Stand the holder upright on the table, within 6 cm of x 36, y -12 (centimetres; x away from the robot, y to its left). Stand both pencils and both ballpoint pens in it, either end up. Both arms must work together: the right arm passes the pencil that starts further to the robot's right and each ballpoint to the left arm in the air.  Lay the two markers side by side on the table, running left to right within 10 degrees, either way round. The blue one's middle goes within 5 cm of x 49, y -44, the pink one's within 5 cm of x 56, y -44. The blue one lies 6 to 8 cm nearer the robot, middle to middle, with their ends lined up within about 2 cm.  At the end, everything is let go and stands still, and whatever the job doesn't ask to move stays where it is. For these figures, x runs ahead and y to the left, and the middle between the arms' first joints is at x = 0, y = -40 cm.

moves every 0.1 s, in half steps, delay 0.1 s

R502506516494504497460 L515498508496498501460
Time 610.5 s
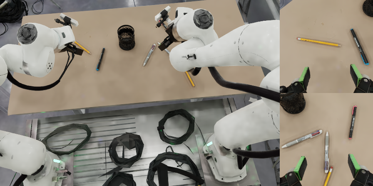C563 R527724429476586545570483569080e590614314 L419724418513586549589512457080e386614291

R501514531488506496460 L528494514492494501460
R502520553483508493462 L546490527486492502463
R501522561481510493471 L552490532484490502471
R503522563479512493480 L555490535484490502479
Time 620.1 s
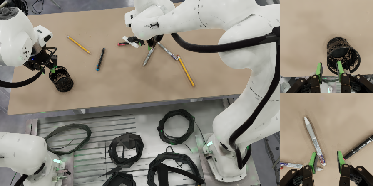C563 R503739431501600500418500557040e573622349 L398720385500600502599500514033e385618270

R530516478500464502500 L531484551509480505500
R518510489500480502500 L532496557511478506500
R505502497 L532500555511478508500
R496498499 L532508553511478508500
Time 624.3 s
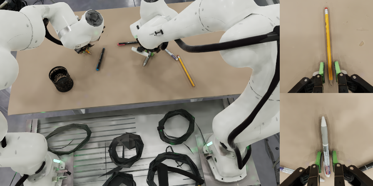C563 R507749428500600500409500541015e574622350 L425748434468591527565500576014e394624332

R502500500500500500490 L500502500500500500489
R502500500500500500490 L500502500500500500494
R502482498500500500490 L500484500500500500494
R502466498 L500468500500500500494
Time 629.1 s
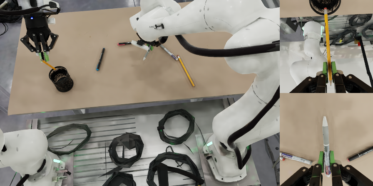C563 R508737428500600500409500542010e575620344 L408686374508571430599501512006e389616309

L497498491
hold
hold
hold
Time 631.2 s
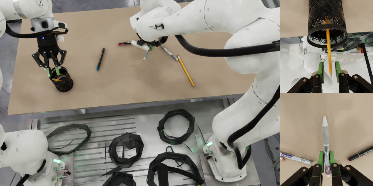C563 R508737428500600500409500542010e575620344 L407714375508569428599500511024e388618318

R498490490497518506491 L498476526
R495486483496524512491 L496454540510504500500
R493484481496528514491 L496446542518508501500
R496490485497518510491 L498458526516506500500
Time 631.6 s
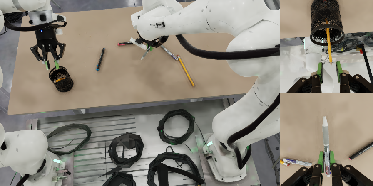C563 R507735426494600498416496554010e576619341 L406708382507573432600499509026e388618318

R496488485497520510491 L523472520516506490500
R493486483494528513491 L548484530519506479500
R498488488497518510491 L537484522514504486500
R498488486497518508491 L539488512508502487509
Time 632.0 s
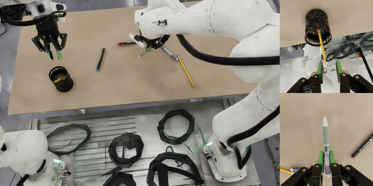C563 R506732423486599497427492568010e577617336 L411701388510581442599490504026e389617314

R492488485496528512491 L554500518507502479509
R493482481496532516491 L573500527510502473507
R495480477496532516491 L569498523510502475500
R493480479496532516491 L567498522510500475500
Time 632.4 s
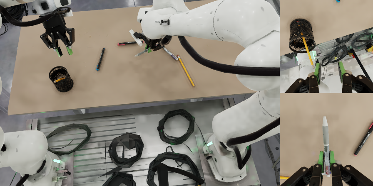C563 R505729419478597497443489581010e579616330 L423700391522582448597475500035e390617313

R493482481496532516491 L567500522510502475500
R493482477496532514491 L568500520510502475500
R493482479494532513491 L567500522510502477500
R493482479496532516491 L567500522510502475500
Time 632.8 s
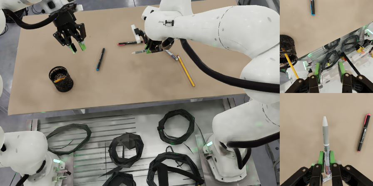C563 R504725415468595501466488593010e581614322 L436700396536581453591458496035e390617314

R493480481496532516491 L569500523510502475500
R495482479496532516491 L567500522508500475500
R493480479496532516491 L567500522508502475500
R495482481496532516491 L567500522510502475500
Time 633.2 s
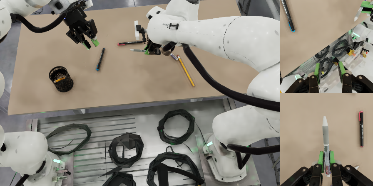C563 R503721411459591506491489599010e583614313 L450699401549577458582443491035e391617316

R495482479496532514491 L569498525510502475500
R493480479496532514491 L567498522510502475500
R491480478496532514491 L567498522508502475500
R489478480496532516491 L569498525510502475500
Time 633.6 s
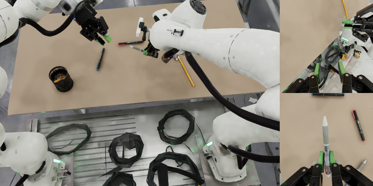C563 R502717407452587514516493598010e585615304 L464699405561570463570430485035e392618319

R486476484496532516491 L567498524510502475500
R489484490497518508491 L540500514504500484500
R480482497497512504491 L535500511504500486500
R475476506497512506491 L538494514506500485500
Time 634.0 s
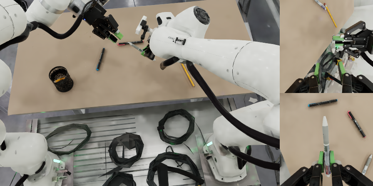C563 R500713404449583520534498594010e587616298 L475698409570562466559422480035e393620323

R471472508499512506491 L544498515504500484500
R483486504499508504491 L527502510501500492500
R485490506 L507500507
R485488508
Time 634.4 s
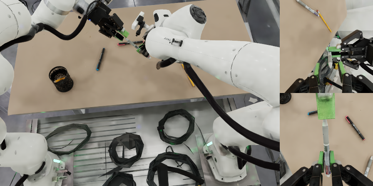C563 R496709405448582523540500592010e587616297 L481698411575558467553418477035e393621326

R480486509
R485490508
R487492506
R487492506
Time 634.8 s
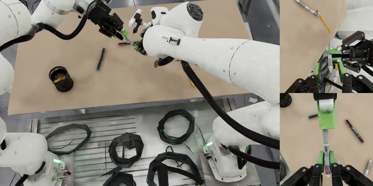C563 R493707406448582524541500591010e586616298 L481698411575558467553418477035e393621326

R485492506
R487492506
R491496505
R497498504
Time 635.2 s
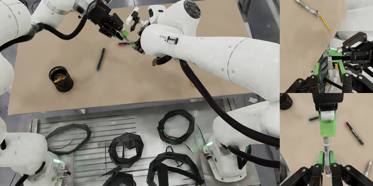C563 R491706407448582524540500591010e585616299 L481698411575557467553418478035e393621326

hold
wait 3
L501500496
L501500492
L501500492502500500464
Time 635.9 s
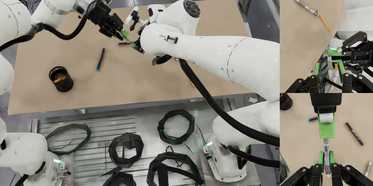C563 R491705407448582523541500591010e585616300 L481698411575557467553418478035e393621326

L501500496502500500464
L502500500500500500467
L502502500500500500476
L502502502500500500484
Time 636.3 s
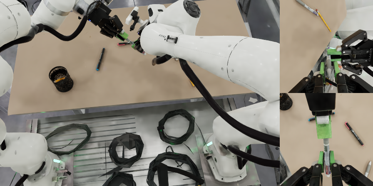C563 R491705407447582523540500591010e585616300 L481698410575558467553418478013e393620324

L502500500500500498489
R500500498500500500521 L502500500500500498489
R500498498500500500521 L502500500500500500489
R509484495500500500520 L485498494503500507490
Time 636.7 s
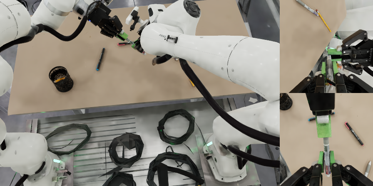C563 R491705407447582523540500591014e585616299 L481698410575557467553418477010e393620324

R520470491500500500512 L463498488506498513490
R541478496495504493500 L443494477509494518490
R556496503492510489500 L434496470509494520490
R552528518488512484510 L430498469511494522490
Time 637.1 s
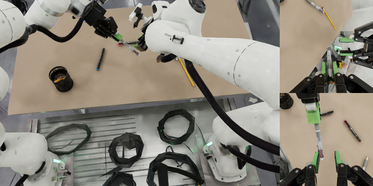C563 R496702406450584523542501591030e586617295 L474697407570565472560424475010e393618317

R539542524490512484510 L431498473511494522490
R532554527488514484508 L431496473511494522490
R532552529490514484500 L432496471509494522490
R534550527490514484500 L429496473509494524490
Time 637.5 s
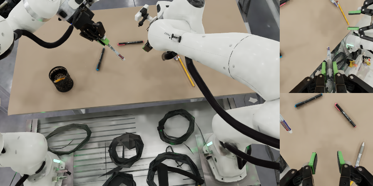C563 R505711411461590519551503586041e583616299 L460696401560577480572437472010e393615302

R532550527490514484500 L432498471511494524490
R532550527488514484500 L432496469511494522490
R532550527488514484500 L432496471511494522490
R532548527488512484500 L429496473509494522490
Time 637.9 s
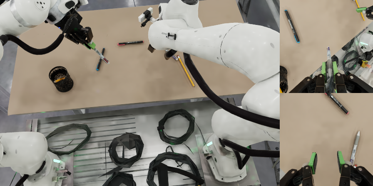C563 R512721416474595515560504580041e579615309 L446695396547587488582451471010e393615288

R532548527490512484500 L431496473509494522490
R534548529490514484500 L430496469509494522490
R536548528490514484500 L430496469511494522490
R538544528488514484500 L432496469511494522490
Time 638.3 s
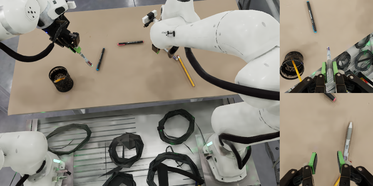C563 R520732422486599509568503574041e578615321 L433694391533594496590467471010e395617275

R542540531488514484500 L432496471511494522490
R544534531488512484500 L432496471509494522490
R546532529490512484500 L432496471509494522490
R528516518495508491500 L458498482506498513490
